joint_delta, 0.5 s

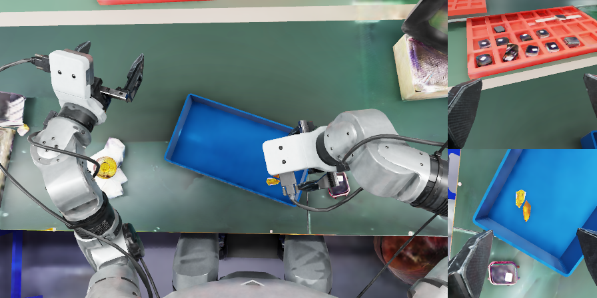R joints -60 -58 56 -29 21 53 62, 214 -74 86, -11 35 -93, 98 20 -5, 69. L joints -27 21 25 -27 4 65 -44, 372 209 169, 92 -27 -30, -28 -96 2, 82. Camera 148 7 700, 14 6 -99, 1 -100 -6

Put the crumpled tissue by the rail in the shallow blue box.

R510471511516472466510501
